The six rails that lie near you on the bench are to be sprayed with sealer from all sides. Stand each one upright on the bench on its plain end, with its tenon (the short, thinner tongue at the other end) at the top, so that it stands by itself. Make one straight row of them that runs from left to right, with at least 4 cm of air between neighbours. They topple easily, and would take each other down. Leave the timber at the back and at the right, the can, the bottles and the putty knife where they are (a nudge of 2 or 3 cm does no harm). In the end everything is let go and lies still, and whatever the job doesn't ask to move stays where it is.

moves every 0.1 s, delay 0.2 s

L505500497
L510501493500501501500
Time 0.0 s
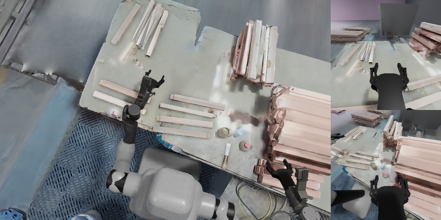C577 R628781253491559580600503509072e598783144 L489809371541525588591501458073e442836249

L522503485500508505500
L531505480500514509500
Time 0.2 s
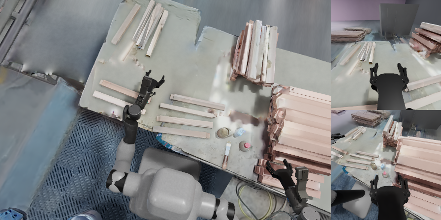C577 R628781253491559580600503509072e598783144 L491809370541525588590501457073e441836249

L542511474499521514500
L550516470497526517500
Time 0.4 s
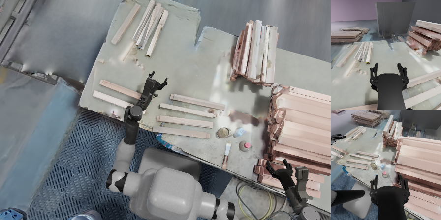C577 R628781253491559580600503509072e598783144 L500811364551530581583508445073e436835251

L552524469495527518500
L552530468494526518500
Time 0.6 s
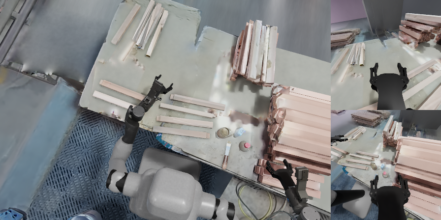C577 R628781253491559580600503509072e598783144 L511815358561539569569516429073e430831257

L550534466493525518481
L548536465492525518481
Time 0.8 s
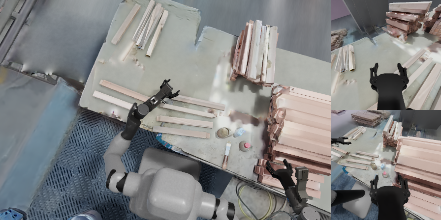C577 R628781253491559580600503509072e598783144 L522822350567550554552519417070e427827265

L543534466491524519488
L538532468491523520500
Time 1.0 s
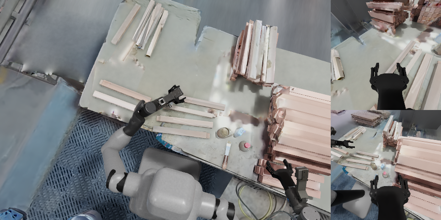C577 R628781253491559580600503509072e598783144 L531830342569562537533519408056e428821274

L530525472492522522500
L525521475492521523500
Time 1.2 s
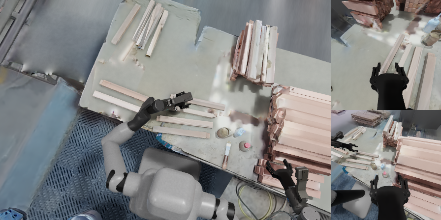C577 R628781253491559580600503509072e598783144 L537835337566571525519516403055e431815281

L517513482494519525500
L510508487495517527500
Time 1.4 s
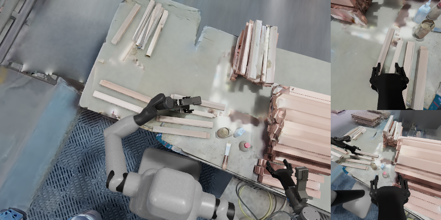C577 R628781253491559580600503509072e598783144 L543841329552585506497509400055e439803292

L504504495497512521500e538440526
L501502501499508516500e530451515
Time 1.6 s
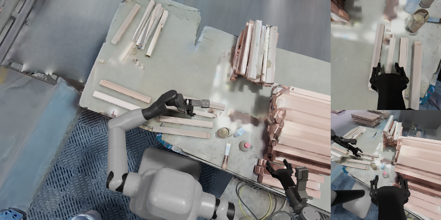C577 R628781253491559580600503509072e598783144 L545843325537593497484503401055e447791299

L497503506501504510500
L500503503500501504500
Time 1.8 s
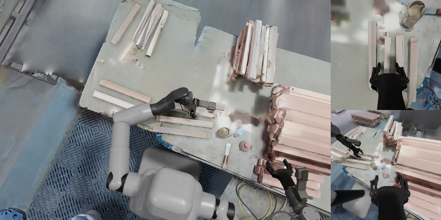C577 R628781253491559580600503509072e598783144 L545843325529596495480500402055e451785301

L499503501
Le500494501
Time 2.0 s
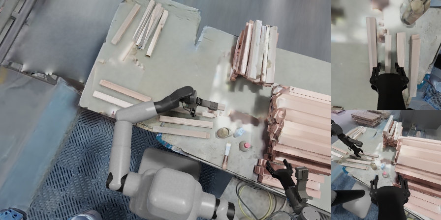C577 R628781253491559580600503509072e598783144 L545844326526597495479500402055e454782302

Le500494501
L499500502
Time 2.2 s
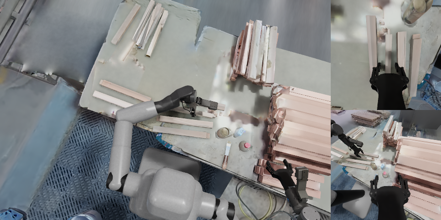C577 R628781253491559580600503509072e598783144 L545844325526596493479499402055e454781302

hold
hold
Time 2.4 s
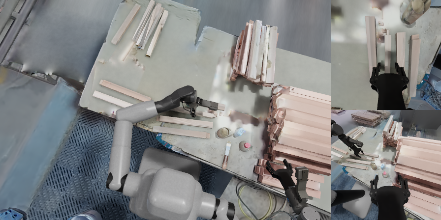C577 R628781253491559580600503509072e598783144 L545844326525597494479499402055e454780302

hold
hold
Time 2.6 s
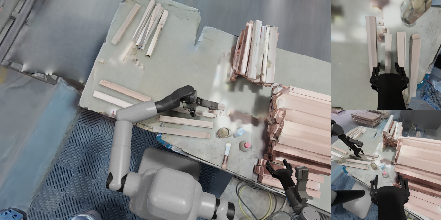C577 R628781253491559580600503509072e598783144 L545844326525597494479500402055e454780302

R498501502 L499507499
R496501505 L499514498
R489503508502500502500 L500521497
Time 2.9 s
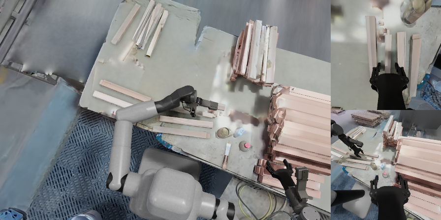C577 R628781253491559580600503509072e598783144 L545845326525597495479500402055e454781302

R483505511505499504500e490501494 L501524497e501504499
R473510512514498511500e473516489 L501522497e501502500
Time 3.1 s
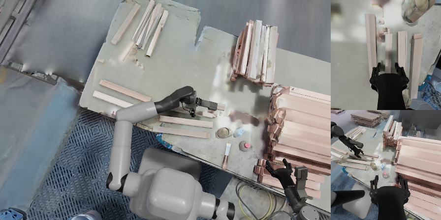C577 R625781255490557582599504509072e597785144 L545850326526596494479500402055e454783302

R467516511520498517500 L500518500
R460520516524496519500 L502511499500501500491
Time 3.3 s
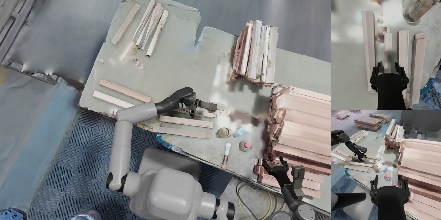C577 R619783258484546588599512512072e590790142 L545854326525597495479500402055e454784301

R455522520526494518500 L501509498500501500491
R450527527522491513500 L501505499500500500460
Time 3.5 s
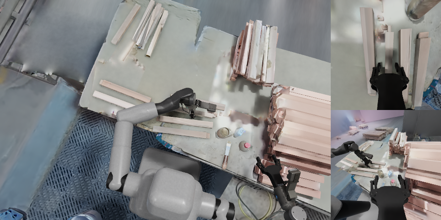C577 R611787261477526594596521518072e581799142 L545856326525597494479500402050e454784301

R449531532518489507500 L501503499500500500460
R449533539510487500500 L501501499500500500465
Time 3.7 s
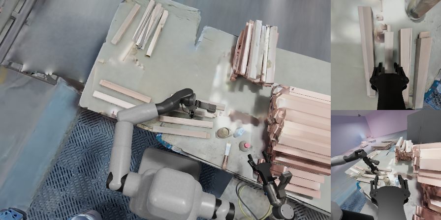C577 R605791265472513595594524525072e576804143 L545857326525597494479500402036e454785301

R452534543504486494500 L501501499500500500475e500494502
R456533547498484487500 L501495499500500500475e499490502
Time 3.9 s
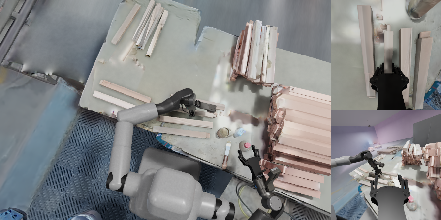C577 R594798273464505593591522534072e577808146 L545857325525597494479500402026e454784301

R459534549493484483500 L499489500501500500475
R465532548490484480500 L499474503502498495490
